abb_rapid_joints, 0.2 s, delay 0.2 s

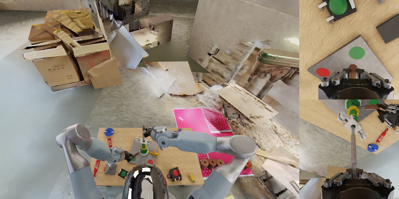R joints -119 -48 98 122 -45 21 -41, 501 13 743, 59 40 -70, -56 83 0, 11. L joints 126 65 -45 -111 73 8 8, 430 104 437, 31 -40 -86, 79 61 0, 20. Camera -59 1 1676, 68 -3 -74, -1 -100 2
T_ROB_R: MoveAbsJ [-119.2,-48.4,97.6,121.8,-45.3,20.9,-40.7], vmax, fine, tool0;
T_ROB_R: g_MoveTo 11.1;
T_ROB_L: MoveAbsJ [125.7,64.7,-45.4,-110.8,72.8,8.3,7.8], vmax, fine, tool0;
T_ROB_L: g_MoveTo 20.0;

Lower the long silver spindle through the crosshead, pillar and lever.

T_ROB_R: MoveAbsJ [-119.7,-50.9,96.3,122.9,-42.8,15.4,-45.5], vmax, fine, tool0;
T_ROB_R: g_MoveTo 0.0;
T_ROB_L: g_MoveTo 2.8;
